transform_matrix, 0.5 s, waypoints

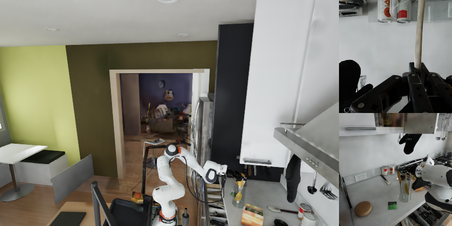R 631 121 270, 93 -28 -25, 29 96 1, 10. Camera 20 -1106 1117, -2 97 -22, 100 2 0
matrix: -0.235 0.290 0.928 0.631 0.077 0.957 -0.280 0.121 -0.969 0.006 -0.247 0.270; gripper: 0.010

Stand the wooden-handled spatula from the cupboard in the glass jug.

matrix: -0.197 0.305 0.932 0.627 0.063 0.952 -0.298 0.111 -0.978 0.000 -0.207 0.245; gripper: 0.000
